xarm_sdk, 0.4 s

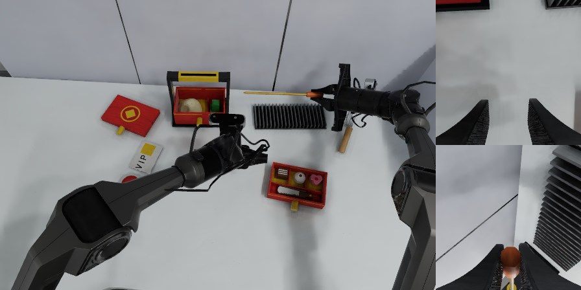R 594 -266 95, 54 65 -54, -70 0 -71, 14. L 419 -54 65, 46 -9 -88, -6 -100 7, 32. Camera 11 -37 827, 50 2 -87, 5 -100 0
right.set_servo_cartesian([594.0, -266.4, 94.8, -127.1, 27.1, -58.7])
right.set_gripper_position(115)
left.set_servo_cartesian([418.7, -54.2, 64.7, 175.8, -27.6, -1.7])
left.set_gripper_position(270)

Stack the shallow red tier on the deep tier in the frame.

right.set_servo_cartesian([594.0, -266.4, 94.8, -127.2, 27.2, -58.7])
right.set_gripper_position(0)
left.set_servo_cartesian([372.6, -107.3, 66.8, 172.2, -28.3, -2.4])
left.set_gripper_position(275)
